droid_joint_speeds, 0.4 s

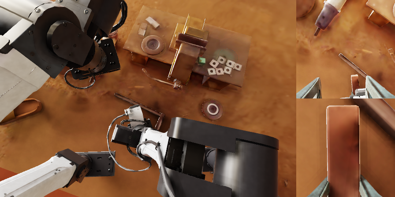R joints 74 115 37 4 20 53, 143 47 16, 41 16 -90, 31 -95 -2, 30. L joints -29 80 77 -69 -16 -41, 281 128 306, 39 11 -92, 25 -97 -1, 49. Camera 82 11 650, 27 -2 -96, -4 -100 1

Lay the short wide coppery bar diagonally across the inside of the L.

[-0.01, 0.00, 0.00, 0.00, -0.02, -0.01, 1.00, 0.00, 0.00, 0.00, 0.00, 0.00, 0.00, 0.49]
